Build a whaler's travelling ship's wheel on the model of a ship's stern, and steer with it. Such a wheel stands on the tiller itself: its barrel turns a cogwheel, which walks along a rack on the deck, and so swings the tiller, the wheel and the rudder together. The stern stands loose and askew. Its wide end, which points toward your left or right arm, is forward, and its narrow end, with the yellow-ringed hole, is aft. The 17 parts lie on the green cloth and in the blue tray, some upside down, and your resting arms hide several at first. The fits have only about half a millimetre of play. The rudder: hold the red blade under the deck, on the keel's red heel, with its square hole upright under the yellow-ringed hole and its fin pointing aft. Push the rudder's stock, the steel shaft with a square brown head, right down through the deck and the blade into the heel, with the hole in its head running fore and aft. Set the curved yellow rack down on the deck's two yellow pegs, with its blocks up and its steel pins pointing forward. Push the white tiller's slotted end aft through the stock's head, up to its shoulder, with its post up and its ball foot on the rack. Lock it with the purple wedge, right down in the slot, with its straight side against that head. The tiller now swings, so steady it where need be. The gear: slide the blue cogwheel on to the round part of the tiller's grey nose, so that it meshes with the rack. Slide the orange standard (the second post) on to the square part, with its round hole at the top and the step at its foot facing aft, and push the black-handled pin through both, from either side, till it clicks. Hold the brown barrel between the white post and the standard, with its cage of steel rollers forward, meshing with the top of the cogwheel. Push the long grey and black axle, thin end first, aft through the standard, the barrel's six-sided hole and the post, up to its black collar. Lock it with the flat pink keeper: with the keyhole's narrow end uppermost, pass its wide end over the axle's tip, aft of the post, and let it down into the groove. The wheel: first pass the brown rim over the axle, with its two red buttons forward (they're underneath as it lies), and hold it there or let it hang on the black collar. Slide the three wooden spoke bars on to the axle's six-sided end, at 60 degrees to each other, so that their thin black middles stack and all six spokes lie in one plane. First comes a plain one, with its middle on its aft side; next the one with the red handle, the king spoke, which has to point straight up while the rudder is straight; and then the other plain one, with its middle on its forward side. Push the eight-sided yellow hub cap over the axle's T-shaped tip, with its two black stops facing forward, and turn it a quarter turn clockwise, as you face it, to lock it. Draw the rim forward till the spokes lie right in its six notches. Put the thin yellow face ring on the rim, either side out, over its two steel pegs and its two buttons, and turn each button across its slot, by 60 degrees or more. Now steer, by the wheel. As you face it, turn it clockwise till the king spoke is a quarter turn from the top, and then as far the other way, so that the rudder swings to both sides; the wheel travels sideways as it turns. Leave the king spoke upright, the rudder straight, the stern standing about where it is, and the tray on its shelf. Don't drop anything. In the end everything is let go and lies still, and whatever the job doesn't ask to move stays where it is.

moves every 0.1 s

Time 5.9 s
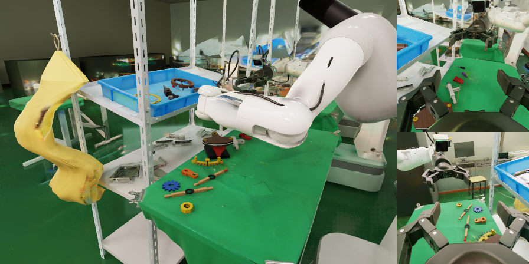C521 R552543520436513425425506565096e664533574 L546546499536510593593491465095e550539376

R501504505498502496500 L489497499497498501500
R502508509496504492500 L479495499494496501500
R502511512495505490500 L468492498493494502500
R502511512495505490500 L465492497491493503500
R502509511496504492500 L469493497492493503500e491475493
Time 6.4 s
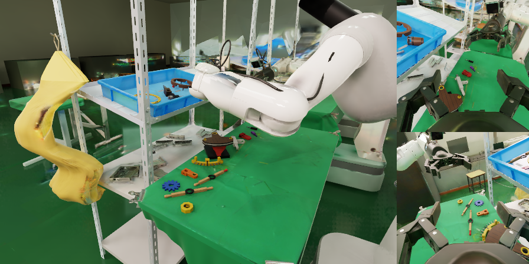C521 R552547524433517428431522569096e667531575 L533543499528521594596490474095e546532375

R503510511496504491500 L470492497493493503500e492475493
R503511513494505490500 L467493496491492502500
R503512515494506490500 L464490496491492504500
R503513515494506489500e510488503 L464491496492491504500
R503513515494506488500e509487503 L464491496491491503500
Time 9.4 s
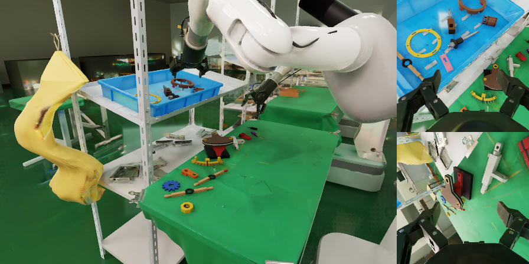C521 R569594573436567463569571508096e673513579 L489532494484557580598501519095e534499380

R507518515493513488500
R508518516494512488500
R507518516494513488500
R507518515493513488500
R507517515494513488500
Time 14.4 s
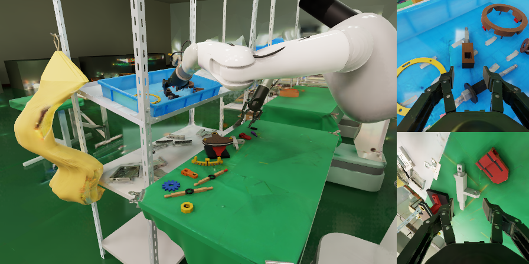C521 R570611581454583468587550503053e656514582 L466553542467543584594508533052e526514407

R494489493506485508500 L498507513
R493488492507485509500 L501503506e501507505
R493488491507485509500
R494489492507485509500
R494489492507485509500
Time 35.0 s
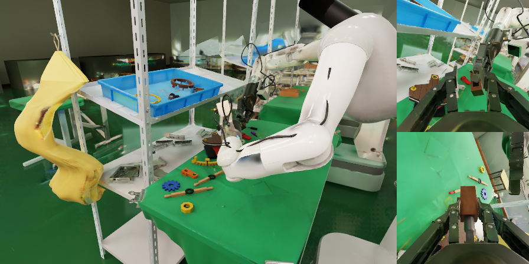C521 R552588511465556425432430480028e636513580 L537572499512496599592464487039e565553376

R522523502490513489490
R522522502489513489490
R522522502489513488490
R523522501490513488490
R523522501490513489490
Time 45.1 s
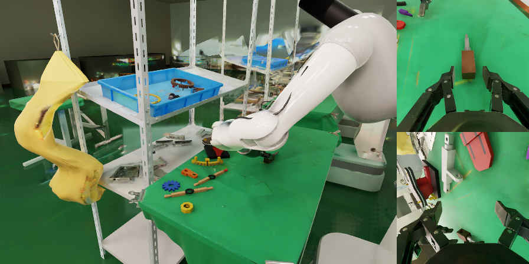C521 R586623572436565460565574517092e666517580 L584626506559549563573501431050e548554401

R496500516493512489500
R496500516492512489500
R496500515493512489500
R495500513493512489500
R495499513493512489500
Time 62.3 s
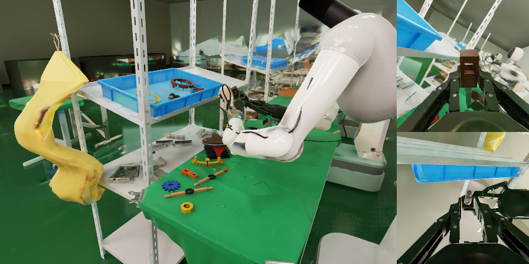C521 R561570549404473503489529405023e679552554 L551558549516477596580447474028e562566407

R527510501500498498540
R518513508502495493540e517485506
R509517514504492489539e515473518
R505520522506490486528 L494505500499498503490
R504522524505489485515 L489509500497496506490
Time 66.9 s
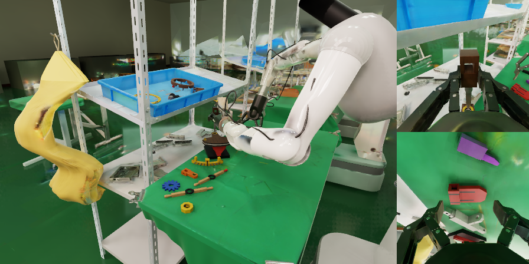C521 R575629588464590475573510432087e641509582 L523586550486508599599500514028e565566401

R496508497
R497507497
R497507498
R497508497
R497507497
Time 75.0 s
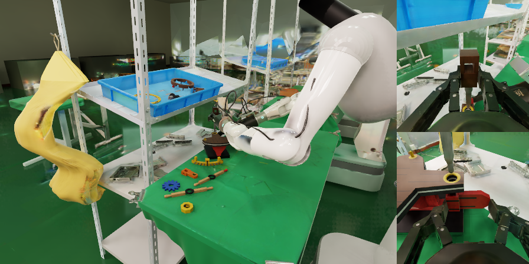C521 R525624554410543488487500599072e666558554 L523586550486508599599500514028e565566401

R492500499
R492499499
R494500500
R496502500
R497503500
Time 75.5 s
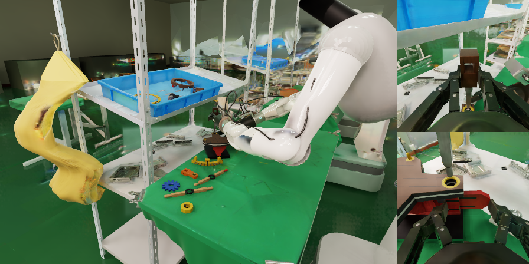C521 R522624553410543488487500599072e664558554 L523586550486508599599500514028e565566401

R497501500
hold
hold
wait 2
L500503500
L500506499
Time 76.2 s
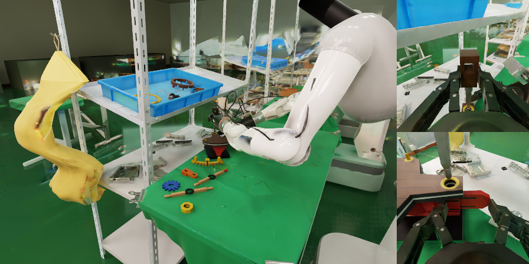C521 R522625553410543488487500599072e663558554 L523586550486508599599500514028e565567402

L500510500
L501513501
L501516501
L502517501
L502515501
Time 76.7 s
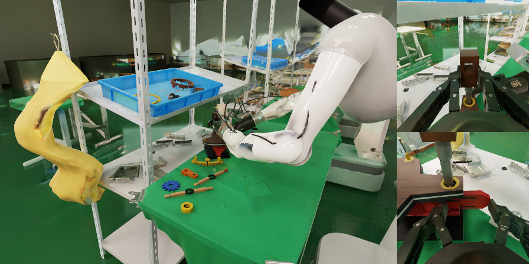C521 R521625553410543488487500599072e663558554 L523594549486508599599501514028e568569406

L501515501
L500514501
L500513501
L500513501
L500513501
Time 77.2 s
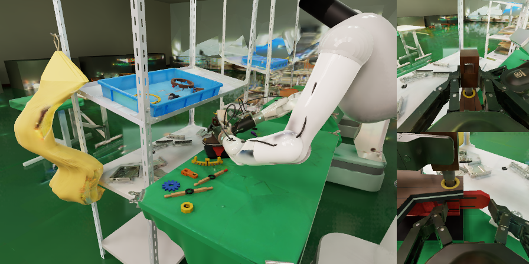C521 R521625553410543488487500599072e663558554 L522600550486508599599501514028e570571410

L501509500
L501506500
L501507501
L501508501e495498503
L501509500e495498503
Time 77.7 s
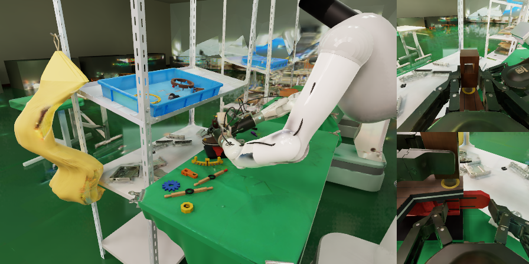C521 R521625554410543488487500599072e663558554 L522604550486507599599500514028e569571413

L501511499
L501509500
L501509500
L501509500
L501507500
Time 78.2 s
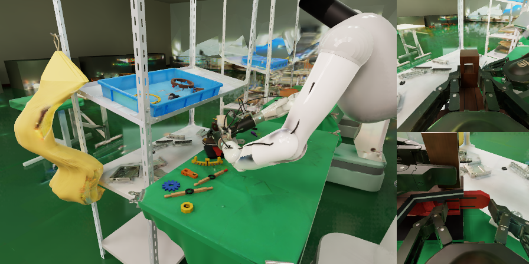C521 R521625553410543488487500599072e663558554 L522607550486507599599500514028e569571415

L501503500
L501502500
L501502500
L501502500
L501502500
L501502500
L501502500
L501502500
L501502500
L501502500
L501502500
hold
R501500500500500500514 L501502500500500501514
R501500500500500500514 L501501500500500501513
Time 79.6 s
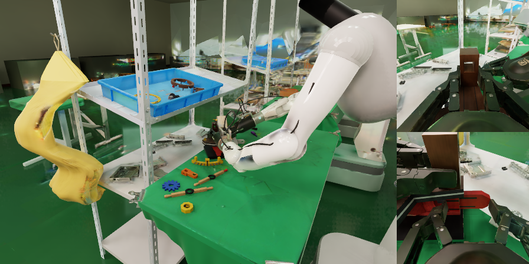C521 R522625553410543488487500599077e663558554 L523608550486508599599501514033e569571416

R500500500500500500512 L500500500500500500511
L498496500
L498498500
L499498500
hold
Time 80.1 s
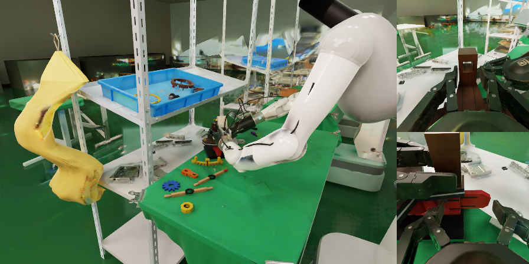C521 R522625553410543488487500599085e663558554 L523608550486507599599501514039e569571415

hold
hold
R514494502504496499500 L500500492
R528488504508492498500 L502499485
R536488506510491498500 L502499481
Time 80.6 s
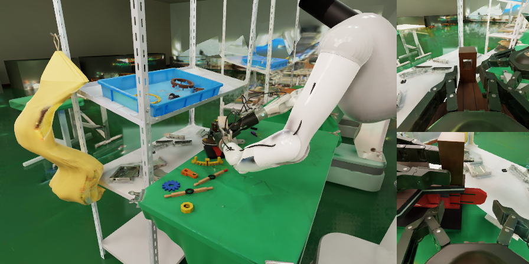C521 R528621554412544485480493598085e667554558 L523607546486507599599501514039e569571412

R524494502506494499500 L501499489
R514498501508492498500 L501498484499501499500
R511499500511488498500 L503495476
R510498503514485498500 L496494473494506499500
R509500502514485498500 L491490477490510497500e455468470
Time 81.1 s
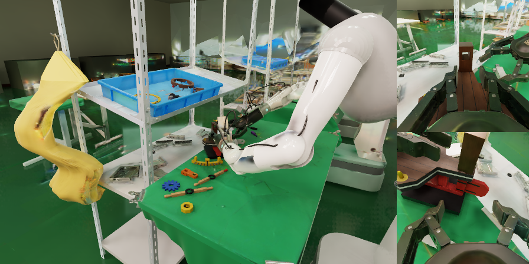C521 R535620555416550478463479591085e670547564 L525606537491511599600497509039e567568402

R508499503514485499500 L482487475487511499500
R509501502514485498500 L485494471484510499500
R509501502514485498500 L487499468483509501500
R508500502514485498500 L488502467482508501500
R509501502513485498500 L491505468482507501500
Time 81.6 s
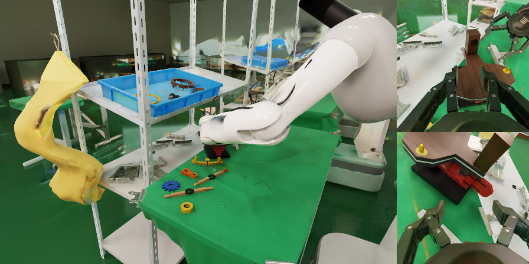C521 R539619555426560469438458567085e664541570 L517604522509540591600494493039e543543391

R509500503514485499500 L491504470482506502500
R509501503513485499500 L493507472481504502500
R509501502513485498500 L493507475481503503500
R508500502512485498500 L494509479481503504500
R508500502513484499500 L494510482481502504500
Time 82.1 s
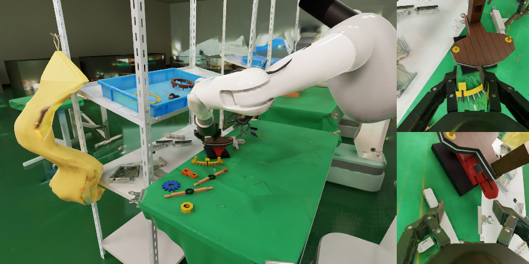C521 R543619556436569465423447536085e657535574 L514608508512569572599493491039e532524393

R508501503512484499500 L496512487482501504500
R508501501512484498500 L497514490482501504500
R508500501512484498500 L498515492482500505500
R507500501512483499500 L498514494482500505500
R508501502511484498500 L499514496483500505500
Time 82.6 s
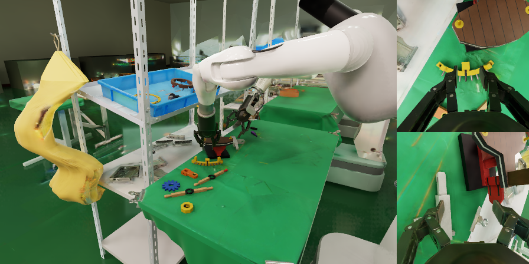C521 R547619558449578464416445500085e649530577 L512615503505588546600496496039e526513407

R508500502511484498500 L499512498484499505500
R507500502511483499500 L501515502490500504500
R507500503511483498500 L501517506495501503500
R508501503511484498500 L501513502
R507500503511483498500 L501504502
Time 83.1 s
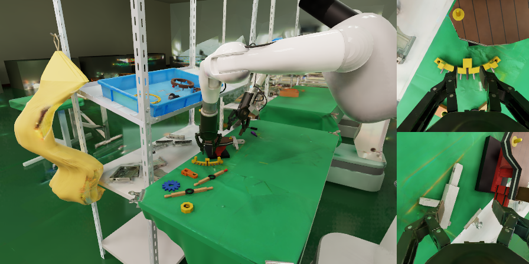C521 R552619559461586467420451465085e640525578 L512622503501594535600501497039e524511419

R508501502510483498500
R506499502510483498500
R507500503510483497500
R506499504510483498500
R507500504510483498500
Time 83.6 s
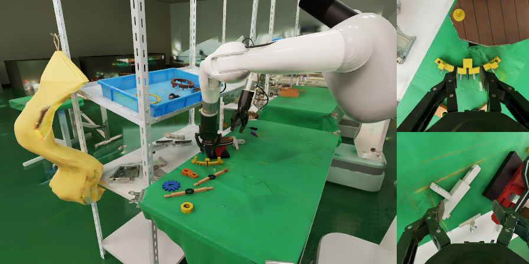C521 R555618561474593474435463434085e631519578 L512622503501594535600501497039e524511419

R507500504510482497500
R506499503509482497500
R505499504509483497500
R507500505509483497500
R506500504509482497500
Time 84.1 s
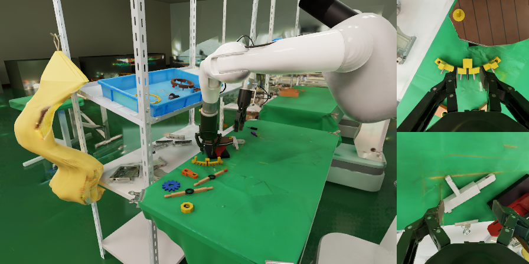C521 R559618564485597483458478412085e623515576 L512622503501594535600501497039e524511420

R506500504509482496500e482484495
R505499503508482496500e482482494
R503498503508482497500
R503499503508482496500
R504500503508483496500
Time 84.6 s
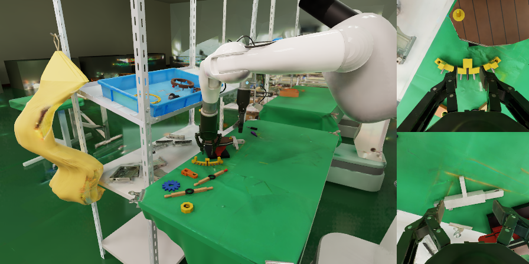C521 R561617566496600494488494401085e615509573 L512622503501594535600501497039e524511420

R503499503507485496500
R502503502504490498500e491489496
R500506501502496499500e496490499
R500507500
R500507499
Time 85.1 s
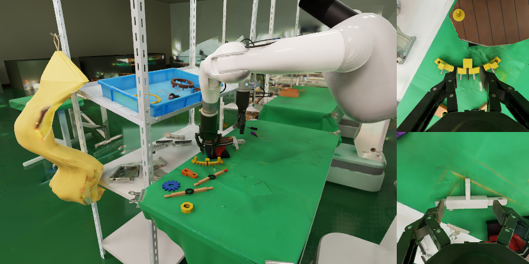C521 R562619567499600499499499400085e611506571 L512622503501594535600501497039e524511420

R500508499500498500500
R502507500
R501503500
Re498496499
Re498496499
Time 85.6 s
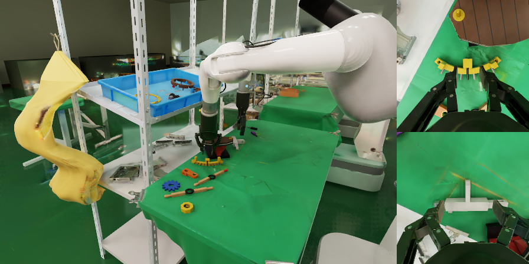C521 R562621567500600500501500400085e611506571 L512622503501594535600501497039e524511420

hold
hold
hold
hold
R501511499500500500460 L500509503
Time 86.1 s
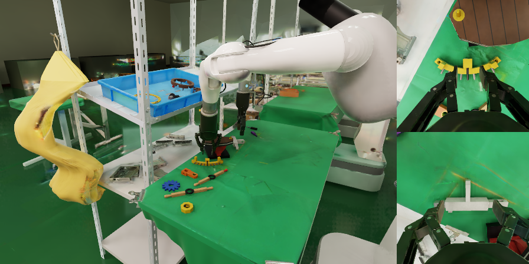C521 R562621567499600500501500400085e611506571 L512622503501594535600501497039e524511420

R501520499500500500460 L500518506
R502516500500500499460 L502515504
R500512501500500500472 L501511504
R500513501500500500484 L499511505501500499500
R502515501501500500493 L501513504
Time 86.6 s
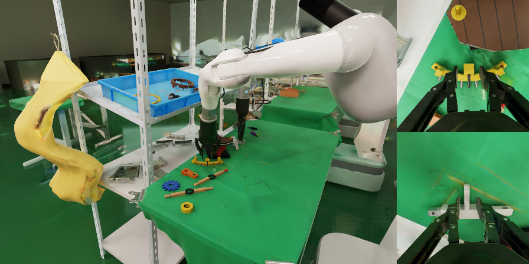C521 R562629566500600499501499400030e610511570 L512629506501594535600500496039e525516423

R501510501 L501508503
R500507500 L501506504
R500507502 L500506503
R501508502 L501507503
R501508501 L501507503
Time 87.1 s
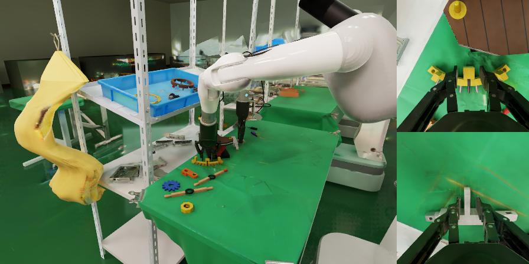C521 R563633566499600500501500400029e610513569 L512633507501594535600500497039e526518424

R500508501 L501507503
R500507501 L500506502
R500503502 L500503501
R500501502
R500500501500500500471 L500500501500500500468
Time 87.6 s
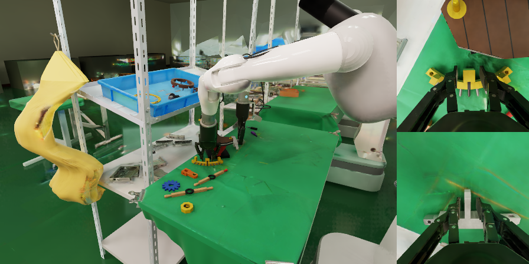C521 R563635566499600500501500400024e610514569 L512635508501594535600500497035e526519425

R500500501500500500471 L500500501500500500468
R500500502500500500482 L500500500500500500478
R501500501500500500491 L500500500500500500489
R500500501500500500491 L500500500500500500489
R500500501500500500491 L500500500500500500489
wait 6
L500489500
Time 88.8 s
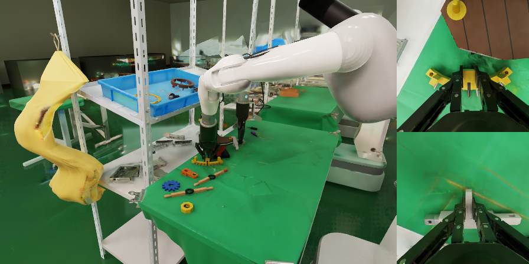C521 R563635566499600500501500400010e610514569 L512634508502594535600500496020e526518425

L500479500
L502472495500499500490
L506471489499497499490
L510464489497496500490
L514456493497495500490
